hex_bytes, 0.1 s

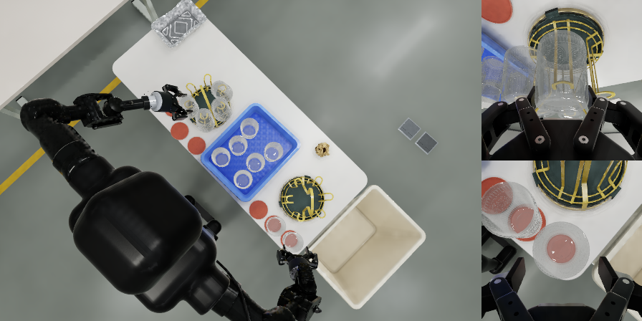R 215 1261 -173, 4 90 43, 100 0 -9, 86. L -209 1215 393, 58 79 20, -33 0 95, 68. Camera 1388, 0 99 13, 100 0 0

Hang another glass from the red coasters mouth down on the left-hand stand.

8008008008008008000017F97FA80B8008008005E4
